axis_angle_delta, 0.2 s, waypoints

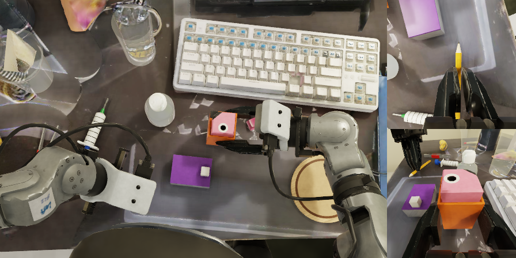R 263 -29 56, -2 96 -28, 100 2 0, 42. L 152 109 38, 4 -41 -91, -98 17 -12, 7. Camera 100 0 729, 23 3 -97, 14 -99 0

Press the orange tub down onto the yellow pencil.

right position: 0.3 -0.3 -1.8; rotation: -0.80 -0.06 -0.60 1.1; gripper: 0.0
left position: -0.3 1.0 -2.5; rotation: 0.84 0.36 0.41 2.2; gripper: 0.0
